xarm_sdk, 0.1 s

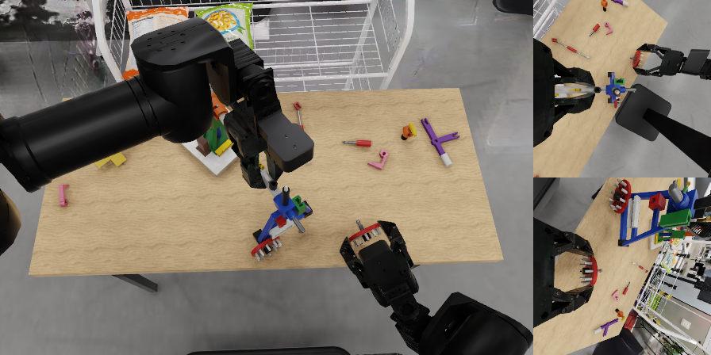R 364 -196 50, 78 9 -62, 36 -88 32, 65. L 429 -2 180, -22 -13 -97, -52 86 1, 14. Camera 157 10 846, 38 -2 -92, -3 -100 0
right.set_servo_cartesian([363.8, -196.2, 49.6, 152.4, -46.0, 42.9])
right.set_gripper_position(588)
left.set_servo_cartesian([429.2, -2.1, 179.6, 179.6, -14.9, -148.8])
left.set_gripper_position(124)

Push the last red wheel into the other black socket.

right.set_servo_cartesian([350.1, -162.1, 42.6, 152.2, -44.6, 45.4])
right.set_gripper_position(225)
left.set_servo_cartesian([429.2, -2.0, 179.5, 179.5, -14.9, -148.8])
left.set_gripper_position(0)
